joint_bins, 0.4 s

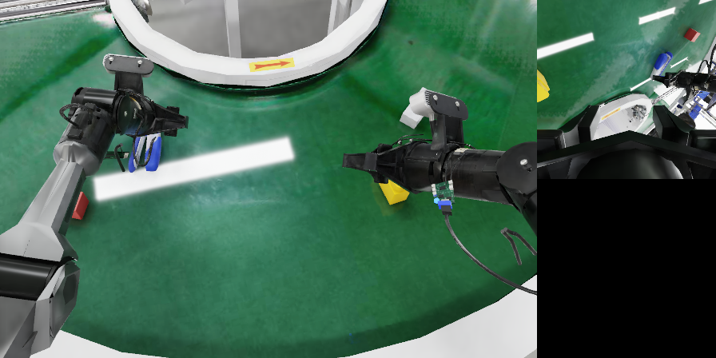R joints 0 91 -63 56 45 -31, 387 -166 193, 50 58 -64, -17 79 59, 61. L joints -13 141 -122 0 47 -1, 586 166 51, 49 -10 -86, 21 98 1, 74. Camera 35 6 829, 47 -4 -88, -9 -100 0

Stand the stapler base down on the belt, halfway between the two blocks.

128 128 128 128 128 128 181 128 136 126 128 123 128 220
